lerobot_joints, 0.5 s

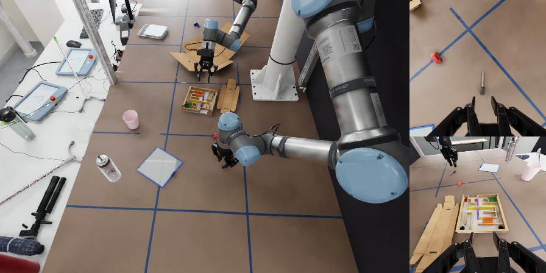R joints 26 -52 80 -38 108 5, 415 47 73, 11 58 -81, 98 -19 0, 52. L joints -41 -70 -108 -132 -117 71, 306 584 54, -1 0 -100, -75 66 0, 43. Camera 372 1111 1020, 2 -57 -82, -100 -3 -1
{"right_j1.pos": 25.8, "right_j2.pos": -51.7, "right_j3.pos": 79.6, "right_j4.pos": -38.0, "right_j5.pos": 107.9, "right_j6.pos": 5.3, "right_grip.pos": 59, "left_j1.pos": -41.0, "left_j2.pos": -70.3, "left_j3.pos": -107.6, "left_j4.pos": -131.8, "left_j5.pos": -116.8, "left_j6.pos": 71.3, "left_grip.pos": 49}

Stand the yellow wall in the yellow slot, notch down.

{"right_j1.pos": 24.7, "right_j2.pos": -50.1, "right_j3.pos": 73.3, "right_j4.pos": -33.2, "right_j5.pos": 107.1, "right_j6.pos": 5.0, "right_grip.pos": 91, "left_j1.pos": -41.0, "left_j2.pos": -70.3, "left_j3.pos": -107.6, "left_j4.pos": -131.8, "left_j5.pos": -116.8, "left_j6.pos": 71.3, "left_grip.pos": 49}
